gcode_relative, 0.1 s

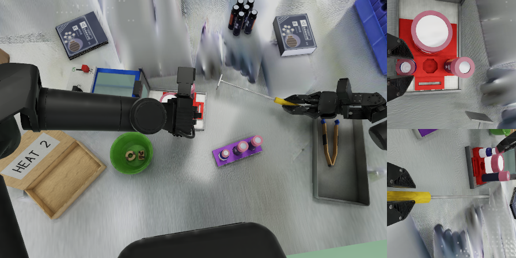R 466 -361 78, 30 75 -59, 93 -37 0, 20. L 434 6 110, 35 -6 -93, -14 -99 1, 27. Camera 176 -2 830, 27 -1 -96, -5 -100 0

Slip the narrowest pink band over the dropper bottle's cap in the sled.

T1 G91 G1 X0.0 Y0.0 Z0.0 A0.0 B0.0 C0.0 S0.0
T2 G91 G1 X-0.6 Y0.6 Z-0.1 A0.0 B0.0 C0.0 S16.1
